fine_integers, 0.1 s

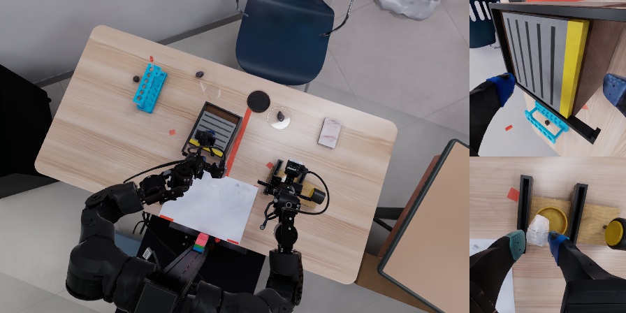R 332 -189 108, 37 1 -93, 2 -100 0, 25. L 361 81 123, 67 -7 -74, -73 8 -67, 94. Camera 216 -62 1137, 14 5 -99, 33 -94 0
33193,-18892,10791,-30801,-228,-5892,2519,36117,8109,12287,-17054,18968,-7390,9420

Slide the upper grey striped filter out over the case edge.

33213,-18919,10816,-30803,-231,-5897,0,36099,8409,12194,-17090,18905,-7312,9420
